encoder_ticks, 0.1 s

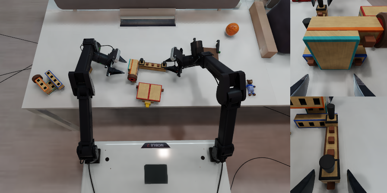R joints 10 130 96 -25 -54 -55, 485 -81 54, 15 85 -51, 98 -18 0, 50. L joints 1 155 140 -90 60 111, 475 168 45, -12 -87 -48, -99 14 -1, 68. Camera -42 57 907, 36 -1 -93, -1 -100 1
2162,3527,3140,1762,1439,1420,50,2062,3810,3641,1023,2733,3307,68

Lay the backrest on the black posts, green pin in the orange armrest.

2132,3497,3143,1701,1426,1394,50,2061,3812,3647,1008,2722,3311,68
